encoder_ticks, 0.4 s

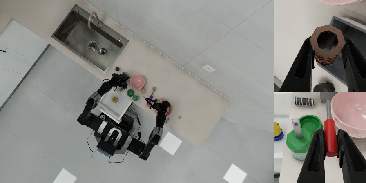R joints 12 136 -110 19 67 -43, 472 -100 188, 12 96 -26, 99 -13 0, 11. L joints -16 136 -116 26 -12 72, 550 170 122, 60 -37 -71, -79 -13 -60, 25. Camera 422 -28 1478, 5 3 -100, 49 -87 0
2182,3601,797,2265,2814,1560,11,1869,3601,723,2340,1912,2869,25

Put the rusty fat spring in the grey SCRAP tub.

2182,3601,797,2265,2814,1560,0,1887,3606,757,2299,1923,2904,0
